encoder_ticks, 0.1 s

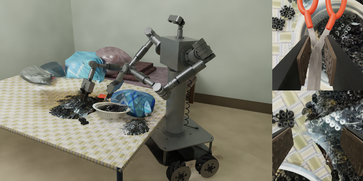R joints 137 -97 -72 -62 9 81 -6, 671 -284 151, 39 9 -92, 22 -98 0, 61. L joints 28 111 -42 -68 -27 68 -33, 489 -130 202, 35 -40 -85, -74 -67 1, 16. Camera 890 1615 902, -32 -88 -34, -94 34 0
3604,944,1227,1347,2155,2964,1977,61,2372,3315,1573,1274,1736,2827,1670,16

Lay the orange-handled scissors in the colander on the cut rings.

3601,941,1224,1344,2155,2962,1975,60,2361,3338,1636,1346,1690,2742,1690,2
